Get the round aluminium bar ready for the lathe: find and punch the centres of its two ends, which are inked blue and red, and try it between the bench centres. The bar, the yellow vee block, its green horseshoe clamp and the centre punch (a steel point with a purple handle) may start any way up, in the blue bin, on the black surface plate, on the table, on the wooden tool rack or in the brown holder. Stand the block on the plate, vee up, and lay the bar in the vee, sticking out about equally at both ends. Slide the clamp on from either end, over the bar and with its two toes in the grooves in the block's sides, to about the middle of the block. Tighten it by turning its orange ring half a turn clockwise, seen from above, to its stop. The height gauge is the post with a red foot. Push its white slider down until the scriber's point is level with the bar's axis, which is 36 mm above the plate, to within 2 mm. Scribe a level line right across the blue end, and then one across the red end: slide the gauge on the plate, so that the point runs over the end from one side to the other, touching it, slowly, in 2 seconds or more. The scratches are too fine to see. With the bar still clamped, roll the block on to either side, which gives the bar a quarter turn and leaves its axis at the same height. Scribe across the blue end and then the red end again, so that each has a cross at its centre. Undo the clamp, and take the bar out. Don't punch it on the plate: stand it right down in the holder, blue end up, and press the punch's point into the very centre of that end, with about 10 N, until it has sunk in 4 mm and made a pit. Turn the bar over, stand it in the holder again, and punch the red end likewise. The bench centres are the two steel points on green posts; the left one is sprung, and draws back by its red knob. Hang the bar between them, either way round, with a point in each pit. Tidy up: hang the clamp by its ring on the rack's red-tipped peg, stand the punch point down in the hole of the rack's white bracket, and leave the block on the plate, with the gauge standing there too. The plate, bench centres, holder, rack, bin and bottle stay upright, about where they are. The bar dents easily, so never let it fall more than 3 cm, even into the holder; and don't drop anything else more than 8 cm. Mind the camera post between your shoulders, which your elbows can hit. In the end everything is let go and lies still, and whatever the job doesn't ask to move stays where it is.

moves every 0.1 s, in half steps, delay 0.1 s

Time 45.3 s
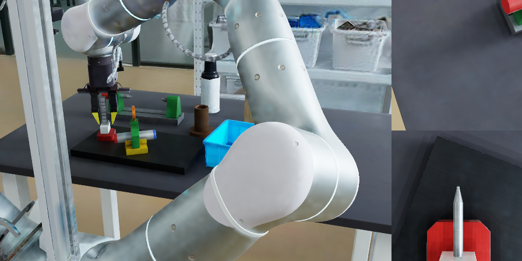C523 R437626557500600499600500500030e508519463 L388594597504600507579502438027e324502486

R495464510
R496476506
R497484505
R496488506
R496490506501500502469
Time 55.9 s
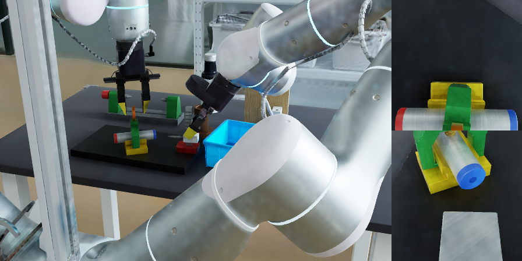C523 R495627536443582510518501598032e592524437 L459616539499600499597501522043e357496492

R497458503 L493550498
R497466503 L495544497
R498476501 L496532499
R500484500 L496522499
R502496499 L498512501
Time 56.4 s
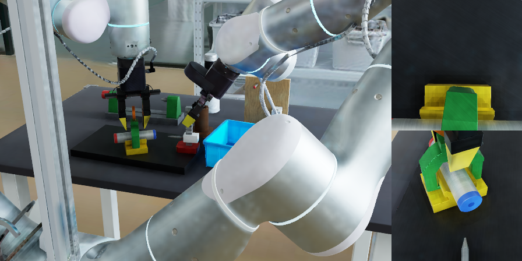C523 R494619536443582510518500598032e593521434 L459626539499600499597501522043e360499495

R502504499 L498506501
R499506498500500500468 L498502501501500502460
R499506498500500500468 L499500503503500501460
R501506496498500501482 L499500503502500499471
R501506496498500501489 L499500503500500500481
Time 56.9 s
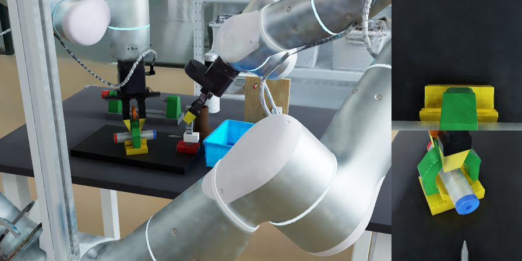C523 R494618537443582511518500598012e593521433 L459627539498600499597502522020e361499496

R501506496498500501489 L498500501500500500481
R501506496499500498489 L500500500500500500481
R499506496
R501506496
R500506494
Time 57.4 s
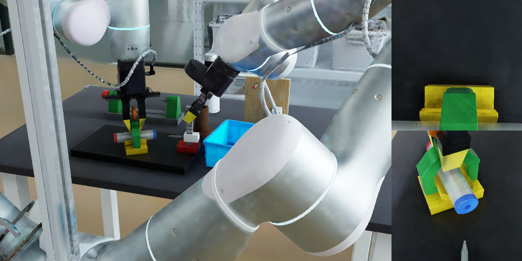C523 R494618537443582511518500598012e593521433 L459627539498600499597502522020e360499496

R498504494
R499504496
R499504496
R499504496
R499504496
R499498496 L500494500
R499490496 L500488500
R499492496 L499488503500506500490
R497494499 L501490504499514498490
R489488499 L500492506501526497490
R483484499 L496494508502536499490
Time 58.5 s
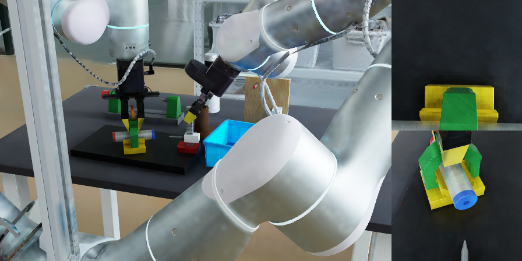C523 R494618536444582510519500598012e593521433 L458626539498600499599503514020e359499496

R473488502 L496494506500538500490
R468494504 L497492505499538498490
R468502504 L501492508501526497490
R474508504 L500494506501516497490
R480508502 L503500503501510497490
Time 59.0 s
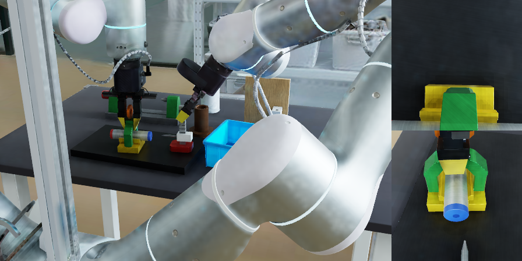C523 R489618536444582510519500598012e591520435 L456626540497600499599503483020e357500497

R482504502 L504504501
R484502501
R485502501
R491502499
R496502499
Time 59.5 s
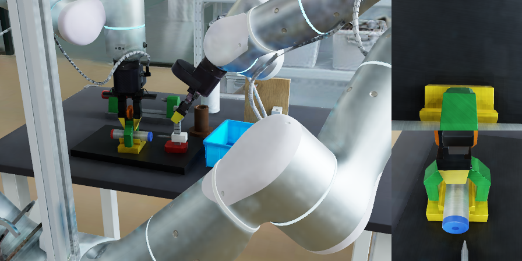C523 R486618537443582511518500598012e589521438 L456627540498600500598502481020e356501498

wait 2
R494502502
R492500502 L500502500
R490500501
R489500504
R487500504
R489500504
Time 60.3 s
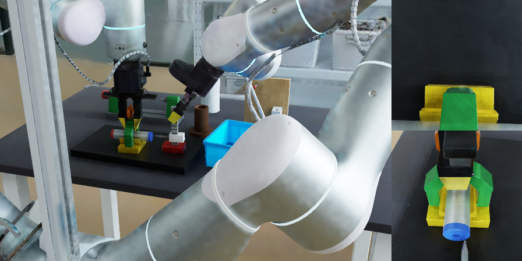C523 R484618537443582510518500598012e588520438 L456627540499600500598501481020e356501498

R491502505
R493500504
R493500504
R495502504
R494502502
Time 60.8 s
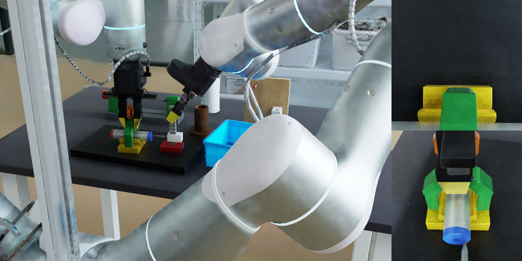C523 R483618537444582511518500598012e587520439 L456627540499600500598501481020e356501498

R496500501
R496500501
R496500501
R496500501
R496500501
R497500503
R498500507
R498500507
R499500509
R498500507
R498500507
R498500507
R498500507
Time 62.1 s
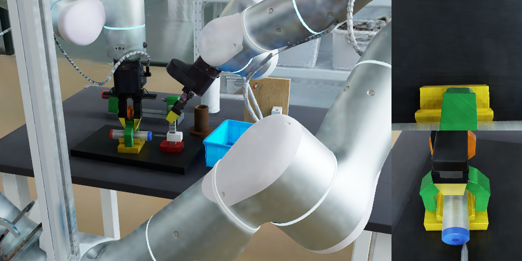C523 R483618538444582510518500598012e587521440 L456627540499600500598501481020e356501498

R499500504
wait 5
R499500504
R500500506
R500500506
R500500506
R500500506
R500500506
R499500503
R498500501
R499500498
R499500496
R499500496
R498500494
R498500492
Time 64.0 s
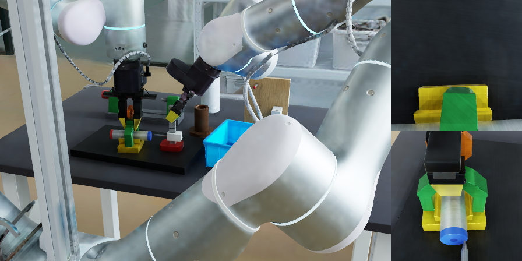C523 R483619539443582511518500598012e587521440 L456627540499600500598501481020e356501498

R497500490
R497500490
R497502490
R495502491
R495500491
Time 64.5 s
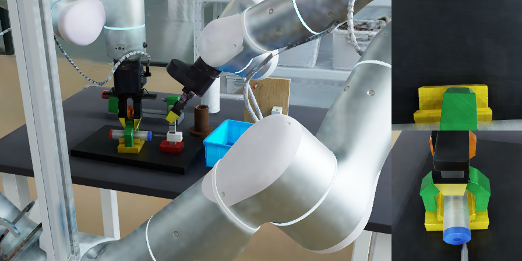C523 R483619538443582511519500598012e587521440 L456627540499600500598501481020e356501498

R496500489
R496502489
R497502490
R495500491
R494500489
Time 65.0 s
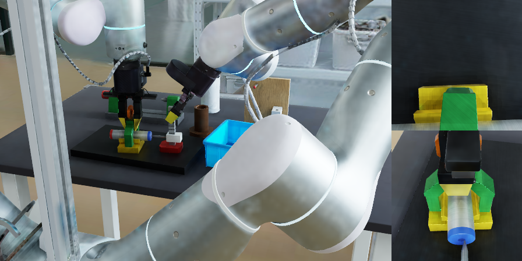C523 R483619537443582511519500598012e587520439 L456627540499600500598501481020e356501498

R496502489
R496502489
R494500489
R495500491
R495500491
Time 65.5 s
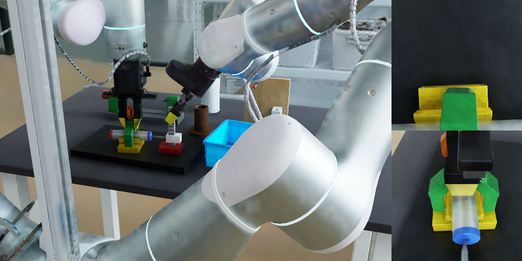C523 R482619536443582511519500598012e587520439 L456627540499600500598501481020e356501498

R494502489
R494502489
R494500489
R494500487
R494502487
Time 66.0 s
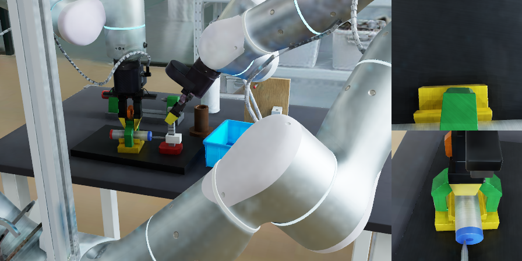C523 R482619535443582511519500598012e587520438 L456627540499600500598501481020e356501498

R494502489
R495500491
R495500491
R495500491
R496500495
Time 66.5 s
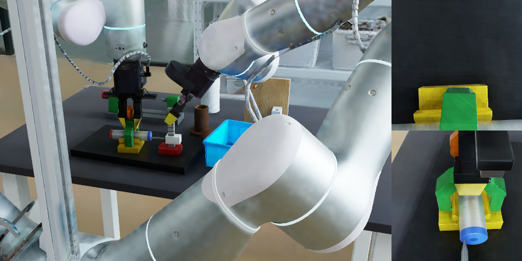C523 R482619534444582511519500598012e587519438 L456627540499600500598501481020e356501498

R497500497
R497500497
R497500497
R497500497
R496500495
R496500493
R498502492
R498502492
R498500492
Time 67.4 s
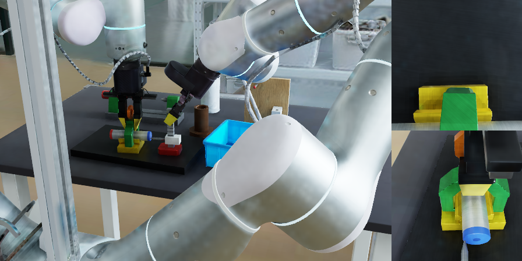C523 R482619533444582511519500598012e587519437 L456627540499600500598501481020e356501498

R497500490
R500494494
R503490497
R514484498 L499494498
R523480499 L499488498
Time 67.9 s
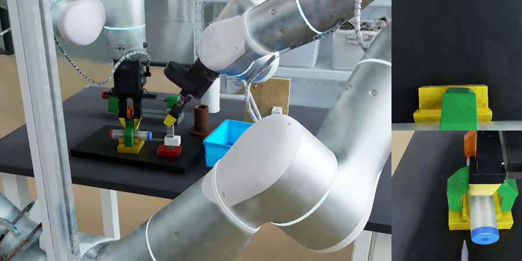C523 R482618531444582510518501598012e588519436 L456627540499600500598501481020e356501498

R539482509 L499490503500512500490
R551490515 L502490506500526500490
R550492526 L504490511500550500490
R544488538 L504492518501572497490
R531486538 L504492520501586497490
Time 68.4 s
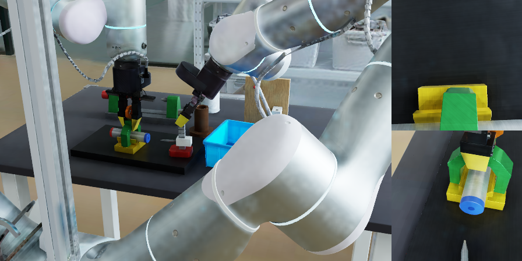C523 R490618531444582508517501599012e592519432 L456627540497600500587503451020e356502499

R521486531 L502490520501594497490
R511488522 L505490522499596498490
R507488517 L505492522499596498490
R504488513 L506490525501596497490
R504488513 L506490523501596497490
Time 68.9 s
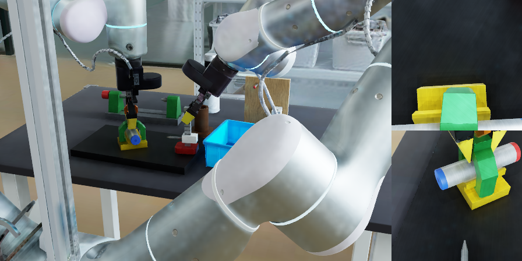C523 R493618534444582509517501598012e593520432 L456627544498600501512502401020e352506504

R504490513 L506490523499596498490
R504490513 L506490523499596498490
R504492511 L508490525501594496490
R502494508 L510492524501596496490
R503496556 L509492522501596497490
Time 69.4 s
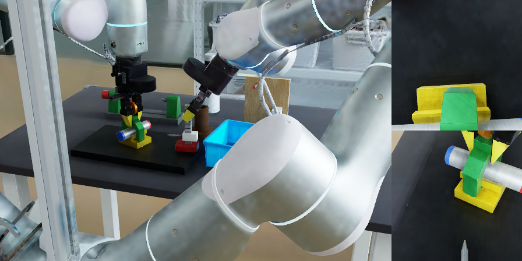C523 R493617535444582510518500598012e592520433 L456627548500600501425501433020e349511508

R504498608 L510492524501596497490
R492500591 L511490522499586498490
R479502545 L509490520499574498490
R473512507 L507492517501552497490
R473514502 L508494512501532497490
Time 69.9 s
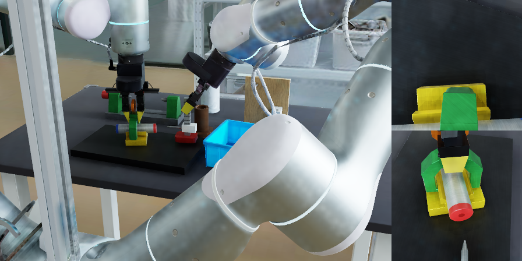C523 R492617549443582510518500598012e588524441 L457627552501600500400501509020e348516512

R482512502 L504500507502514499490
R485510501 L504504505
R488506502 L503502503
R490504501
R494504500
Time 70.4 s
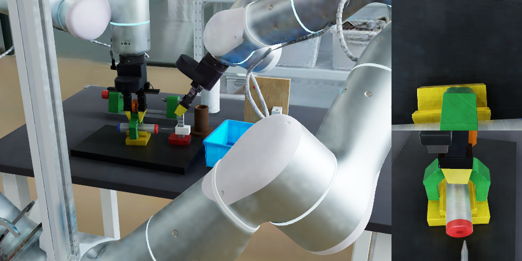C523 R488618550443582510518500598012e586524444 L458627553502600500402502519020e348517513

R498504501
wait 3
R499502503
R498502507
R498502507
R498502507
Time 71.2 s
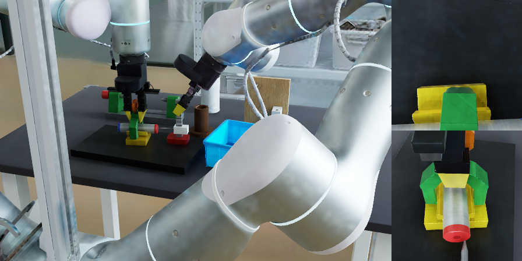C523 R487618551443582511518500598012e585524445 L458627553502600500402502519020e348517513

R497502503
R496502501
R496502499
R496502499
R497502497
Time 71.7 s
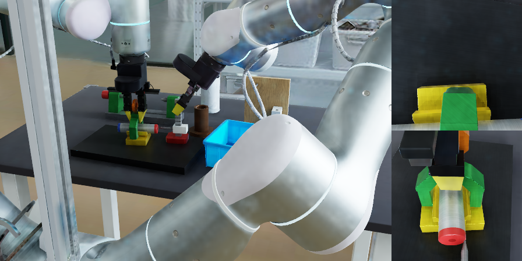C523 R486618552444582511519500598012e585525446 L458627553502600500402502519020e348517513

R497502497
R497502497
R497502497
R497502497
R497502497
R497502497
R497502497
R496502495
R496502493
R495502491
R494502489
R494502487
R495502485
R495504485
R495504485
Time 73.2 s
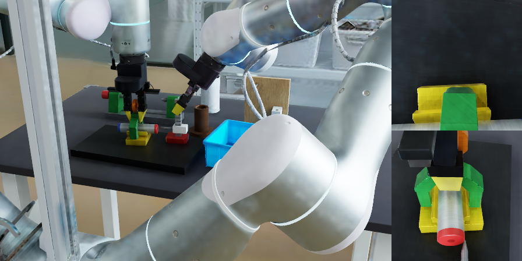C523 R486618552444582511519500598012e585524446 L458627553502600500402502519020e348517513

R494502483
R494502481
R493504483
R493504485
R493502483
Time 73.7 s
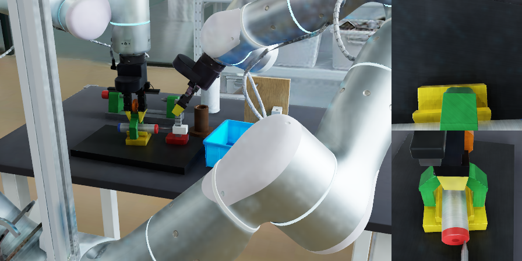C523 R486618551444582511519499598012e585524445 L458627553502600500402502519020e348517513

R494502483
R493504483
R493504483
R493502483
R494502481
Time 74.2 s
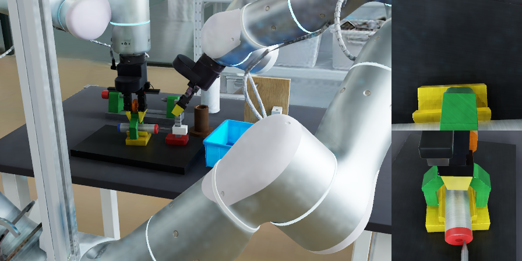C523 R486618550444582512519499598012e585524445 L458627553502600500402502519020e348517513

R494504481
R493504483
R493502483
R493502483
R493504483
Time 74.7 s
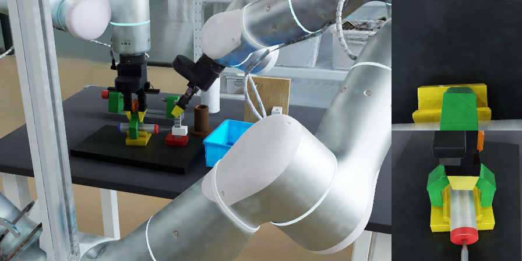C523 R486618548444582511519500598012e586523444 L458627553502600500402502519020e348517513

R493504483
R493502483
R494502481
R492504482
R493504483
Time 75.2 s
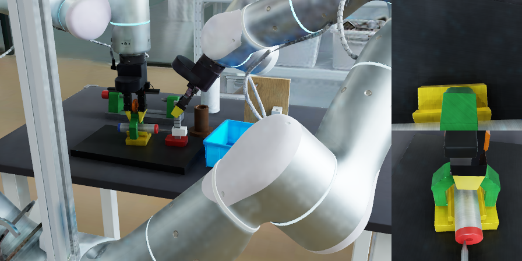C523 R486618547444582511519500598012e586523443 L458627553502600500402502519020e348517513

R493502485
R493502485
R494504487
R494504487
R494502489
R495502491
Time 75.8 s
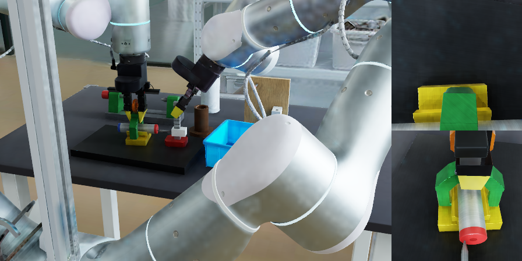C523 R486618546444582511519499598012e586523443 L458627553502600500402502519020e348517513

R496502493
R496502493
R495502491
R494502489
R494502489
R494502489
R496502489
R496502489
